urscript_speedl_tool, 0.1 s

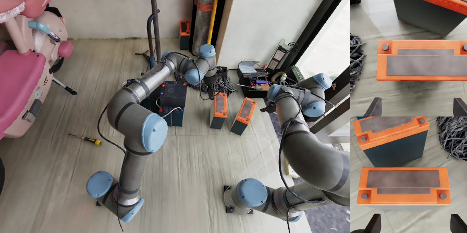R 509 846 631, -44 87 24, 48 0 88, 88. L 230 847 716, 28 96 -4, -13 0 -99, 88. Camera 1075, 1 84 55, 100 -1 0

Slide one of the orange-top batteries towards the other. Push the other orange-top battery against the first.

speedl(in_tool([-0.016, 0.005, 0.031, 0.00, 0.00, 0.00]), a=5) # right
rq_move(0) # right
speedl(in_tool([-0.004, 0.000, 0.023, 0.00, 0.00, 0.00]), a=5) # left
rq_move(0) # left
